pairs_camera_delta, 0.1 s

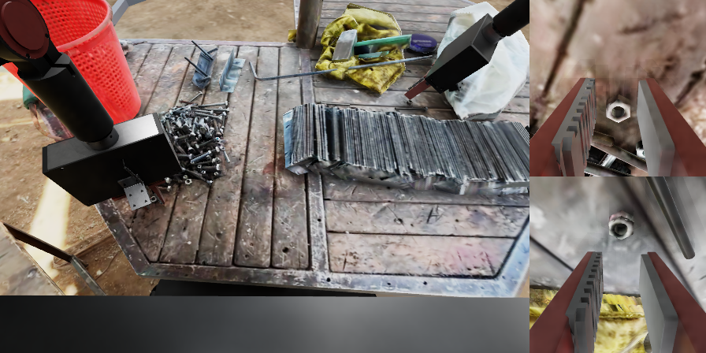R 349 -201 590, -32 31 90, -60 67 -44, 17. L -199 41 445, 0 55 84, -90 37 -24, 20. Base. Head 0 57. Camera 417, 1 -55 -84

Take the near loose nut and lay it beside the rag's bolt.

R: position x=+0 y=+0 z=+0 rotation rx=+0.1 ry=+0.0 rz=+0.0 grip=+1 | L: position x=+0 y=+2 z=+2 rotation rx=+0.0 ry=-0.2 rz=-0.4 grip=+1 | base forward=+0 left=+0 turn_left=+0.0 | head pan=+0.0 tilt=-0.2
